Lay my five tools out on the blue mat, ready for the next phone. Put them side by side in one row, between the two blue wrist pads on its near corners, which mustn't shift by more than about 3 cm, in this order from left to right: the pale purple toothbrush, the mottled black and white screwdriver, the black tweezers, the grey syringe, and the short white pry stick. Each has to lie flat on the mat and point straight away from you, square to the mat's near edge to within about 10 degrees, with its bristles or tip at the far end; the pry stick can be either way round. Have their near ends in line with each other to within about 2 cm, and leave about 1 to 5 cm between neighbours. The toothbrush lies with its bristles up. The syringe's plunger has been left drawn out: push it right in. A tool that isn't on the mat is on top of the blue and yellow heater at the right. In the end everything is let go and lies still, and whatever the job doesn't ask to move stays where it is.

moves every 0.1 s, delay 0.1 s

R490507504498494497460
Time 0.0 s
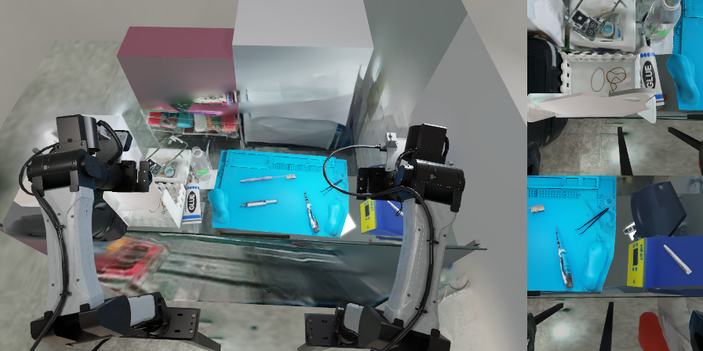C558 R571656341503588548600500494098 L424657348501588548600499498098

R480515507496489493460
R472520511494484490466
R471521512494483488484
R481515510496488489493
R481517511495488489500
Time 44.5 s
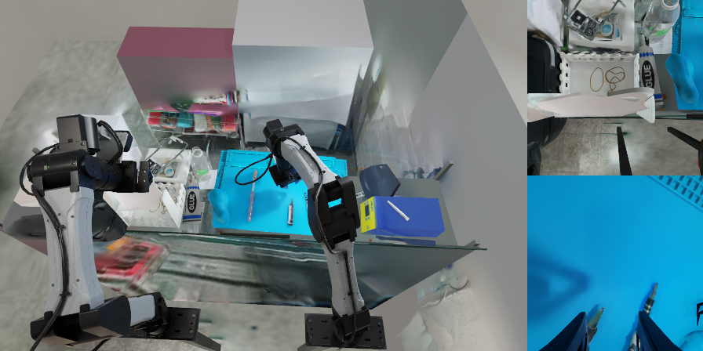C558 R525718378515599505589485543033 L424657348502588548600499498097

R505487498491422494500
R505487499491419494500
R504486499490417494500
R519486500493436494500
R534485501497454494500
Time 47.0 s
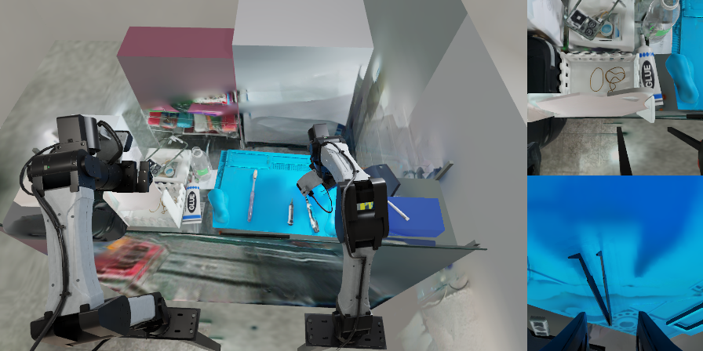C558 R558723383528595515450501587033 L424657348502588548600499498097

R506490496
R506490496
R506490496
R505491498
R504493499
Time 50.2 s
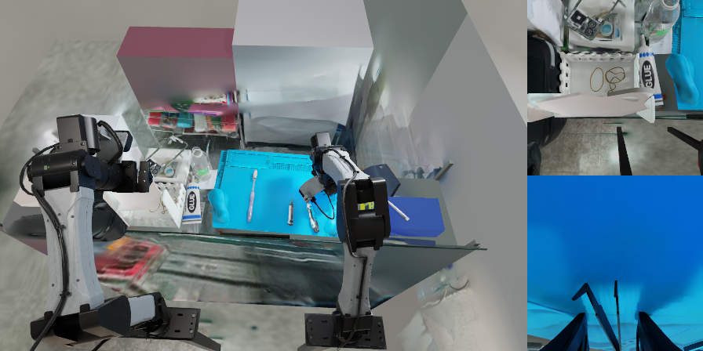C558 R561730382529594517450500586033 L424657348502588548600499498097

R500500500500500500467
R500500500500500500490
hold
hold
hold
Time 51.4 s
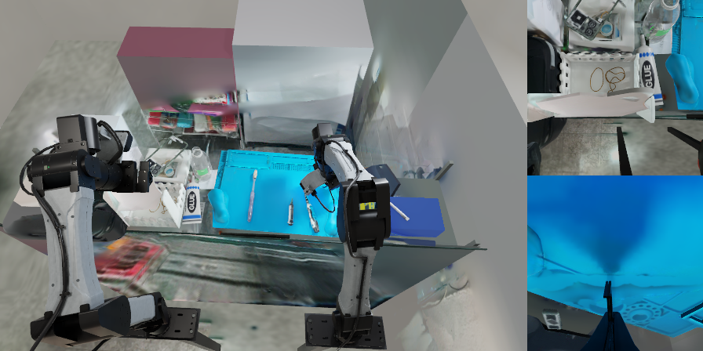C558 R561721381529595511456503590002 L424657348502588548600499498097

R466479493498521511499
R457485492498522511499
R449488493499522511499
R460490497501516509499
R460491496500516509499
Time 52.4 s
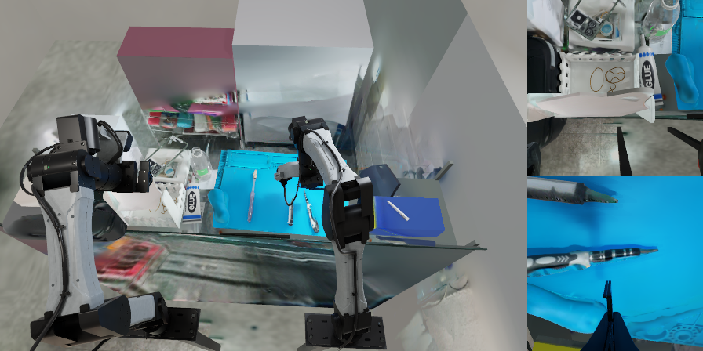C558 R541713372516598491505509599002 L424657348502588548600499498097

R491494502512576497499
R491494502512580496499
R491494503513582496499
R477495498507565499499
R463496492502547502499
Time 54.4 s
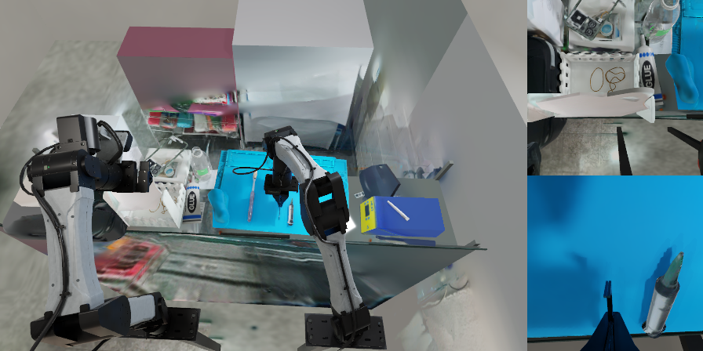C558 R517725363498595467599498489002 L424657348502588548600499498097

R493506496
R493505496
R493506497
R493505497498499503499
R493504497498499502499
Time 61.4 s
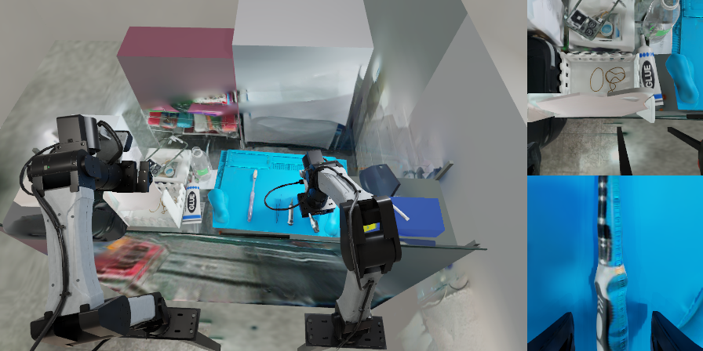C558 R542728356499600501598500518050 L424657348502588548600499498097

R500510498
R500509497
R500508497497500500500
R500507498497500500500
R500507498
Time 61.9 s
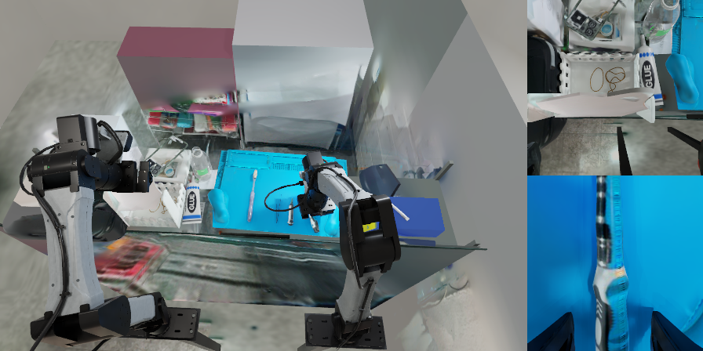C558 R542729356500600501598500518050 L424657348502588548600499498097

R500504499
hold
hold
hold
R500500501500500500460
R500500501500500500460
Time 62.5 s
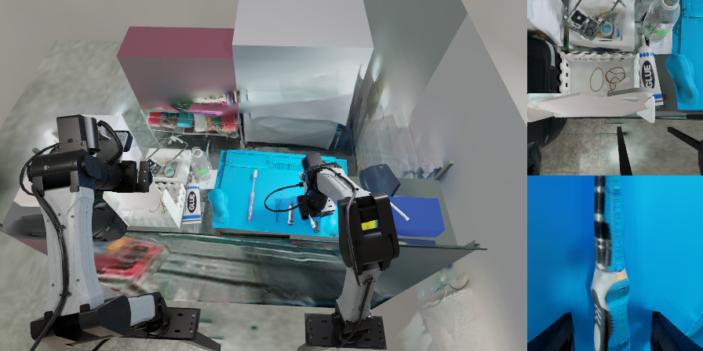C558 R542730355500600499598500518039 L424657348502588548600499498097

R499500500500500500472
R499500500500500501481
R499500500500500501481
R499500500500500500481
R498488508503500501490
R497475516506500501490
R495465516506502501490
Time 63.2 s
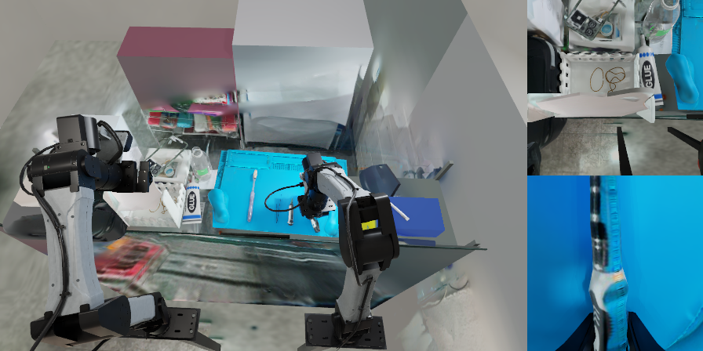C558 R542730356500600499598500518020 L424657348502588548600499498097

R493458512505503501490
R480462509503506501490
R467464511504509501490
R463470512505509501490
R460480510504510501490
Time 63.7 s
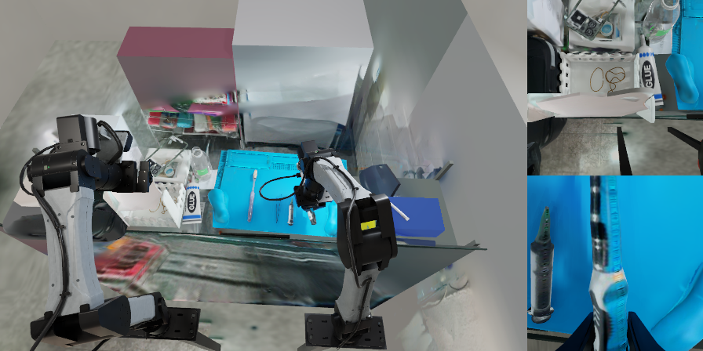C558 R537719358501600498599500514020 L424657348502588548600499498097

R459489509501511501490
R460493508500510501490
R458494510501510501490
R456494512502510501490
R457495513503510501490
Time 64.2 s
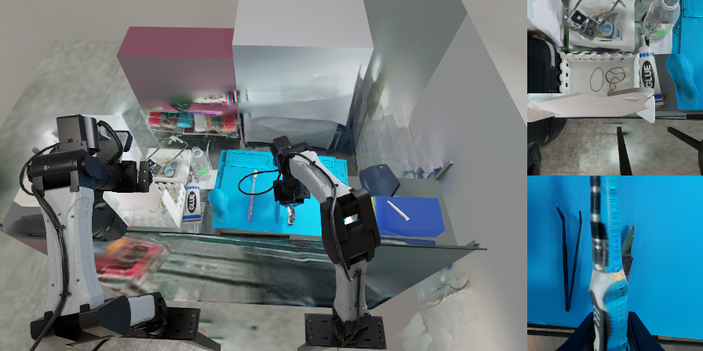C558 R522717360501600497600499506020 L424657348502588548600499498097

R457500512503511501490
R461503511502511501490
R469502508502510501490
R477506506502509501490
R483508505502509502490
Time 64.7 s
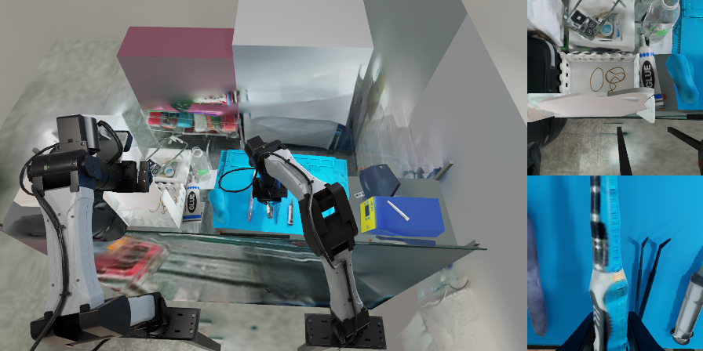C558 R508721363501600497600499498020 L424657348502588548600499498097

R487506505502507502490
R489506504502505502490
R491506502502503501490
R492505500502502501490
R494507497
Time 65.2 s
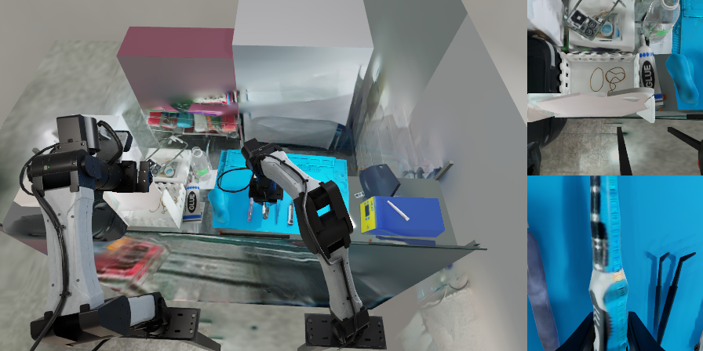C558 R505725365500600499600500491020 L424657348502588548600499498097

R495509496
R495508496
R495507496
R496507495
R496506495
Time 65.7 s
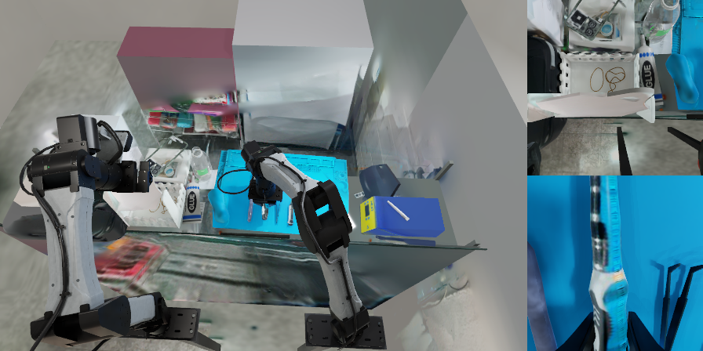C558 R505728365500600499600500491020 L424657348502588548600499498097

R496505495
R495504496
R495503496
R495502496
R495502496
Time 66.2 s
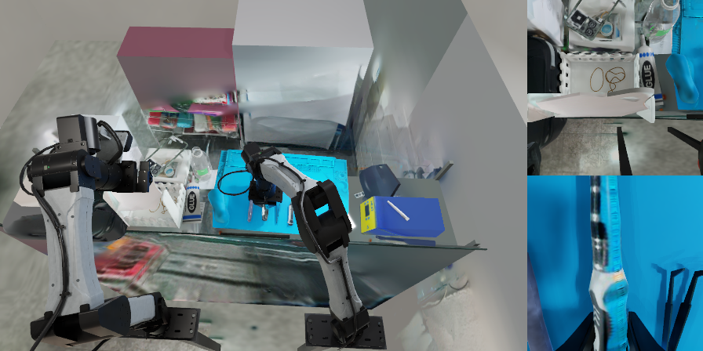C558 R505729365500600499600500491020 L424657348502588548600499498097

R495502496
R496501496
R498500498
hold
hold
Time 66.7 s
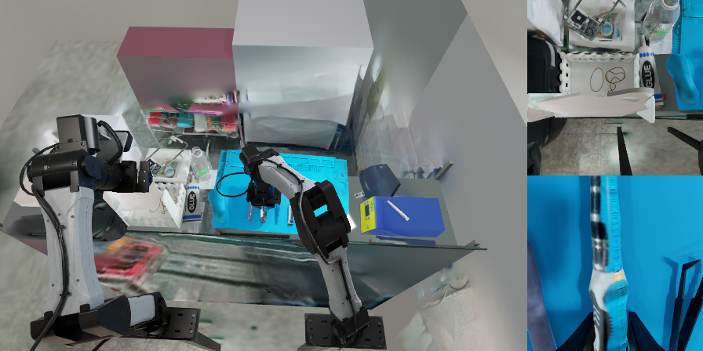C558 R504730364500600498600500490020 L424657348502588548600499498097

hold
R500499500500500500521
R500499500500500500521
R500499500500500500516
hold
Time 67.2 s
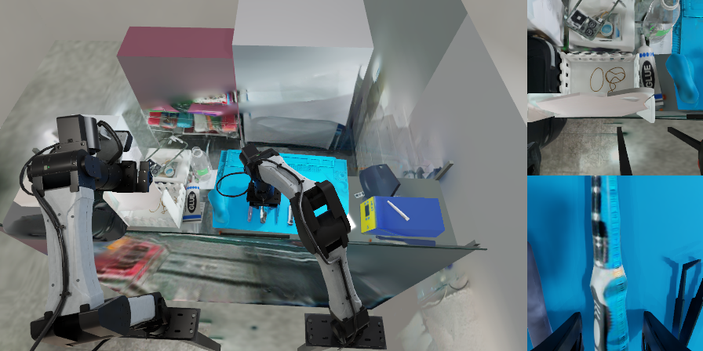C558 R504730364500600498600500490039 L424657348502588548600499498097

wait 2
R497486507503500501500
R493474513506500503500
R497462512506496503500
R503454508505493502500
R517456502503490501500
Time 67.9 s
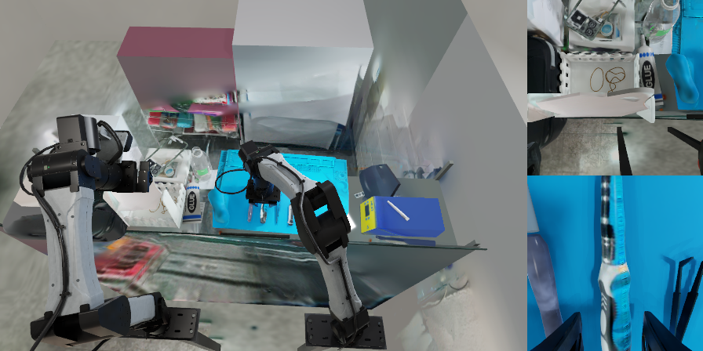C558 R504726364500600498600500491040 L424657348502588548600499498097

R527457503505488502500
R536460502505486502500
R530471501504489501500
R532480496501489500500
R537485492500489499500
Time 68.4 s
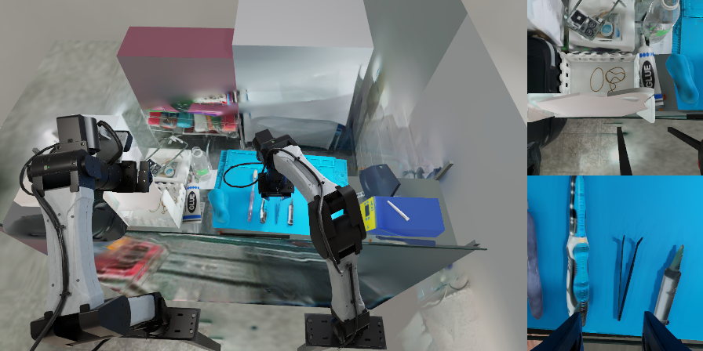C558 R513714364499600500600501502040 L424657348502588548600499498097

R544484490500489499500
R536483494501491500500
R535481495502490500500
R538483494502489500500
R544483492502489500500
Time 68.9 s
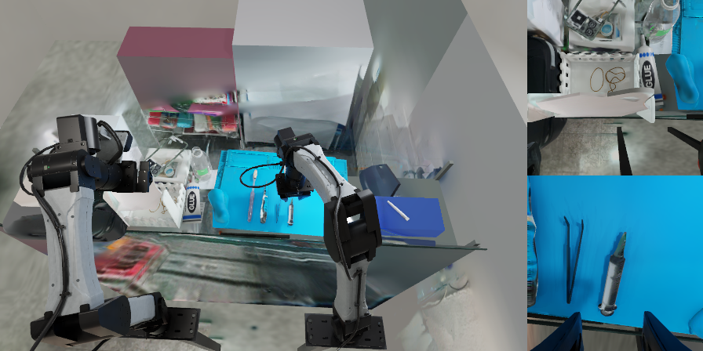C558 R526712362499600498599501511040 L424657348502588548600499498097

R535485495502491500500
R534485494502490500500
R538487493501490499500
R544486492501490499500
R535487494502492500500
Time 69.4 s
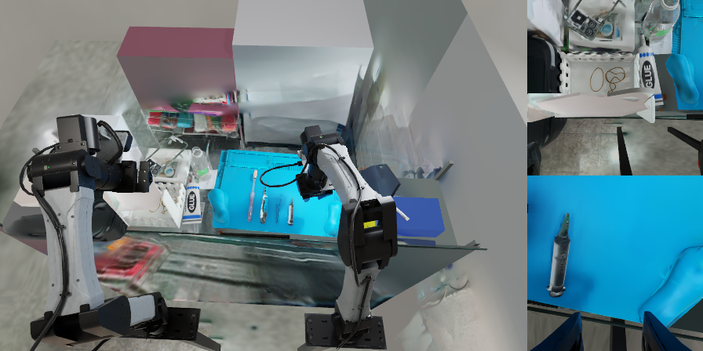C558 R541708361499600498598501519040 L424657348502588548600499498097

R534487494502490499500
R537488492502490499500
R544488491501489499500
R535489492501491499500
R534489493502490499500
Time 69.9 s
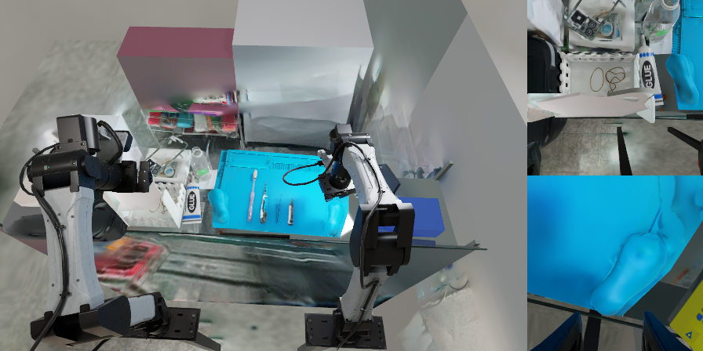C558 R556706360499600498597502525040 L424657348502588548600499498097

R538489493502490499500
R544487491502489499500
R535488492502491499500
R534487494503490499500
R538487495503489498500
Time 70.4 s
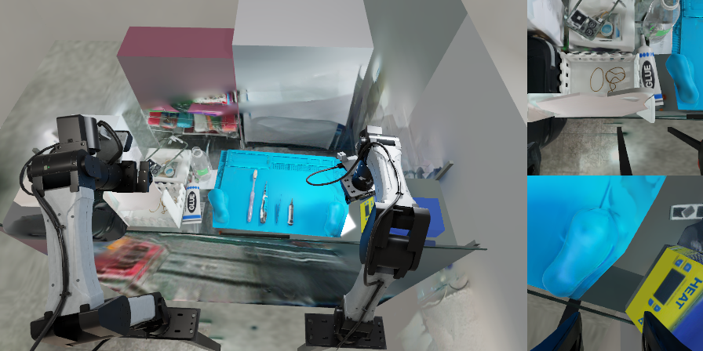C558 R571706357498600497595503532040 L424657348502588548600499498097

R545486495503488498500
R535486498504490498500
R535488499503489498500
R539491498502488498500
R545492498502488498500
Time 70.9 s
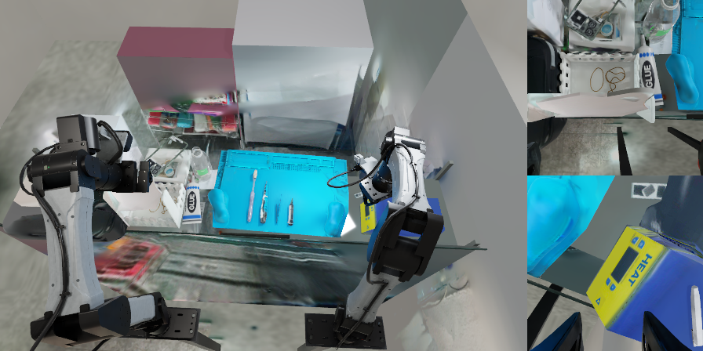C558 R584704356498600499591502541040 L424657348502588548600499498097

R536496497501490499500
R531498498500488499500
R528498498500487499500
R528498499501488498500
R526498498500489498500
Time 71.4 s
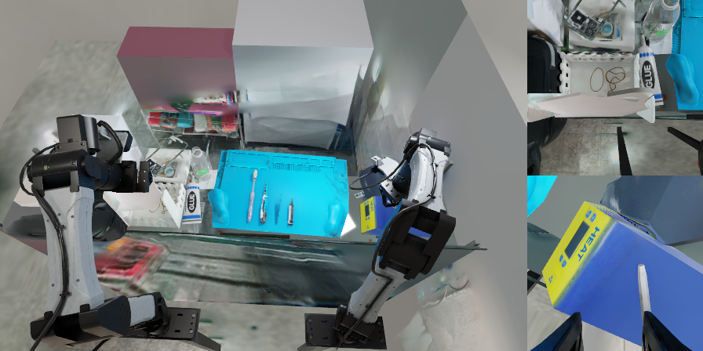C558 R597704355499600499587501550040 L424657348502588548600499498097

R522497499500491498500
R517497500500493499500
R512500499500494499500
R510503500501494499500
R510505500501495499500
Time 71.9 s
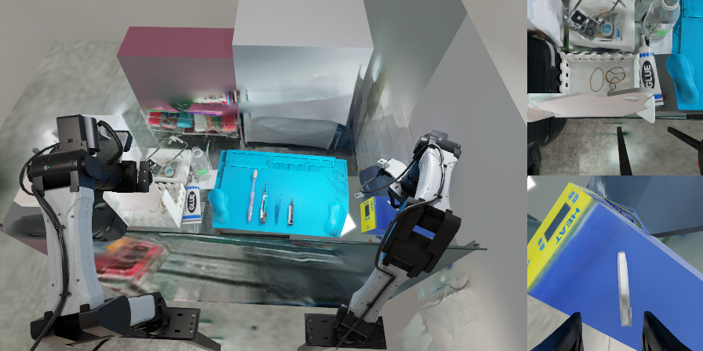C558 R602704355499600499582501557040 L424657348502588548600499498097

R509508498500495499500
R508510496499496500500
R506511495498496500500
R506508495498497500500
R505507495498498500500
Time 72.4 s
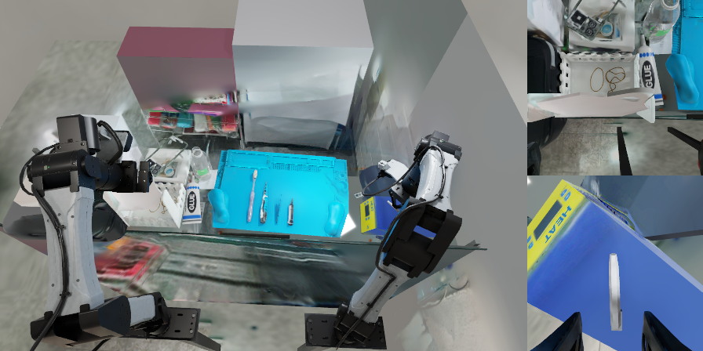C558 R603706355500600501580500561040 L424657348502588548600499498097

R505505496
R505505496
R505504496
R505505496
R505504496
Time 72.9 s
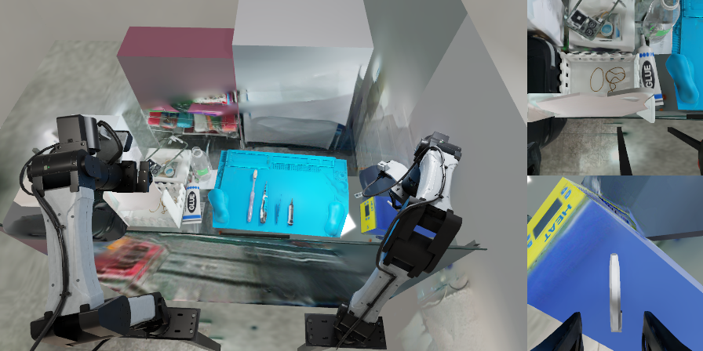C558 R604706355500600500579500561040 L424657348502588548600499498097

R503503498
R501501499
hold
hold
hold
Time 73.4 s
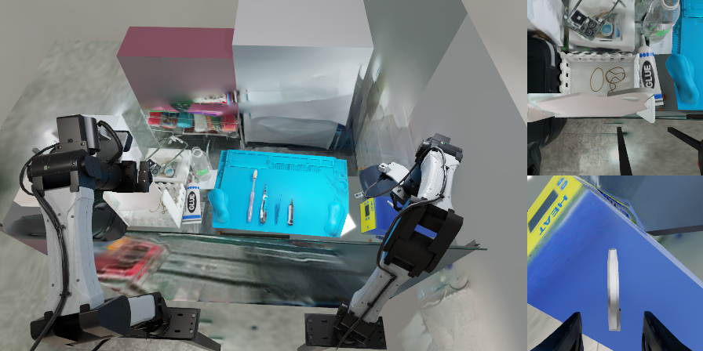C558 R605707354500600499579501562040 L424657348502588548600499498097

R500507500
R501514500
R500516498
R500514498
R501511498
R501507499
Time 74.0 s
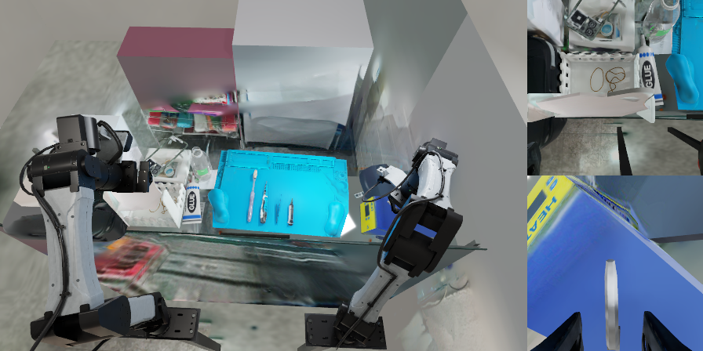C558 R605712354500600500579500562040 L424657348502588548600499498097

R500507499
R500508499
R500509499
R500509499
R500506499
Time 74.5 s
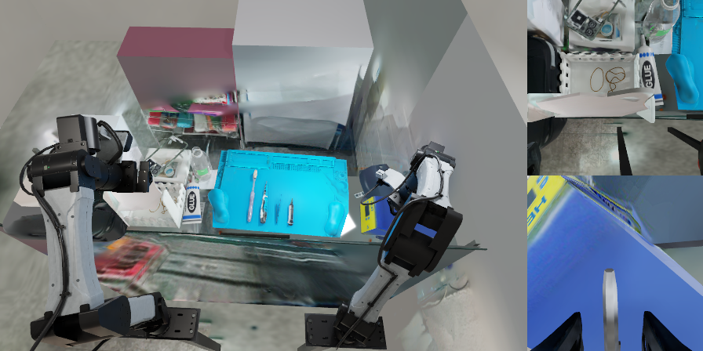C558 R605716354500600500579500562040 L424657348502588548600499498097

R500502499
R500502499
R500502499
R500502499
R500502499
R500502499
R500502499
R500502499
R500502499
R500502499
R500502499
R500502499
R500502499499500500461
R500502499499500500461
R499502499499500501485
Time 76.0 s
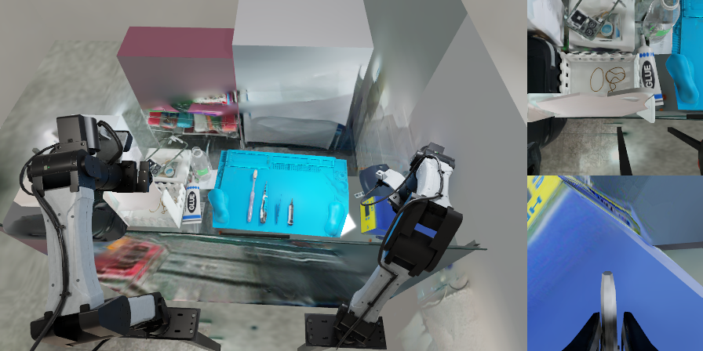C558 R605716354500600500579500562012 L424657348502588548600499498097

R500499500500500500493
R499499499499500500493
R499499499499500501493
R503486505502500499493
R507474512505500497493
R504467511504503497493
R500462510505506497493
R484469507504511498493
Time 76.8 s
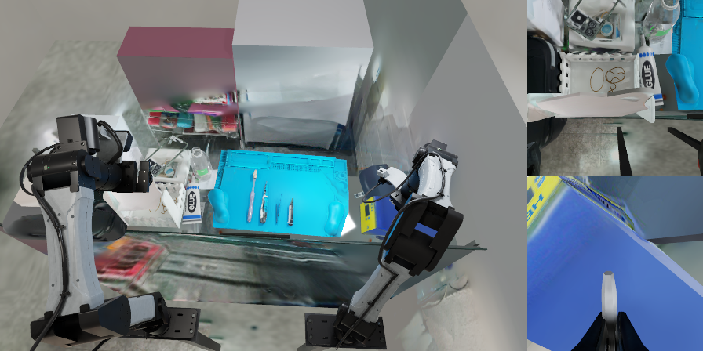C558 R606713354500600499579501561009 L424657348502588548600499498097

R470474507503516499493
R467475507504515499493
R460478505504515499493
R457481503504515499493
R454483504503515499493
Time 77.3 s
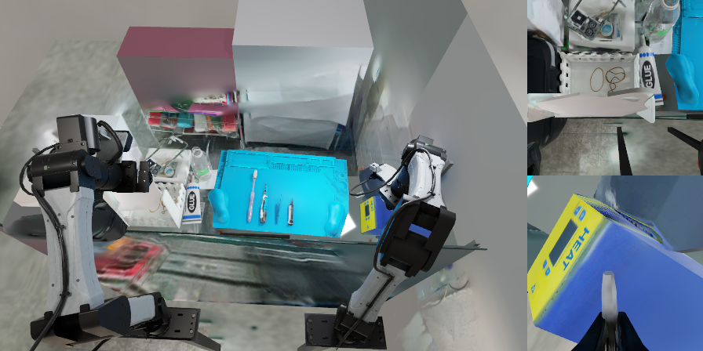C558 R596711354499600496587503549009 L424657348502588548600499498097

R453484506504515499493
R453484507505515498493
R456484507505515498493
R456485509506515498493
R456486509506515499493
